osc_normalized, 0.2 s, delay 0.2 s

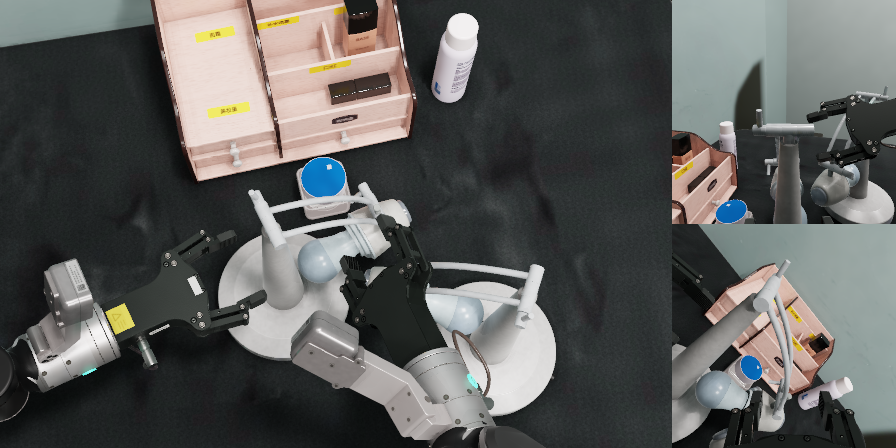R 445 -14 208, 92 23 -31, 38 -61 70, 54. L 451 114 165, 37 -92 -13, -93 -37 0, 63. Camera 181 49 1003, 34 -4 -94, -11 -99 0

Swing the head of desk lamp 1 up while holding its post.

[0.034, 0.017, -0.010, 0.014, -0.027, -0.024, 0.32, 0.011, -0.045, -0.010, 0.000, 0.000, 0.000, -0.34]
